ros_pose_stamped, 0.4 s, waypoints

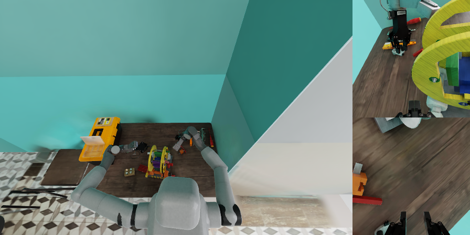R 586 -2 91, 25 35 -90, 49 76 43, 28. L 476 239 178, 28 -87 -40, -94 -16 -31, 0. Camera -48 -1 1192, 64 1 -77, 0 -100 -1
right_pose: {position: {x: 0.5862, y: -0.0020, z: 0.0905}, orientation: {x: 0.278, y: 0.935, z: 0.208, w: 0.074}}
right_gripper: {position: 0.0276}
left_pose: {position: {x: 0.4764, y: 0.2394, z: 0.1782}, orientation: {x: 0.580, y: -0.602, z: 0.491, w: 0.244}}
left_gripper: {position: 0.0000}

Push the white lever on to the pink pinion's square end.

right_pose: {position: {x: 0.6108, y: -0.0696, z: 0.0767}, orientation: {x: 0.158, y: 0.974, z: 0.013, w: 0.160}}
right_gripper: {position: 0.0281}
left_pose: {position: {x: 0.4764, y: 0.2394, z: 0.1782}, orientation: {x: 0.581, y: -0.602, z: 0.491, w: 0.243}}
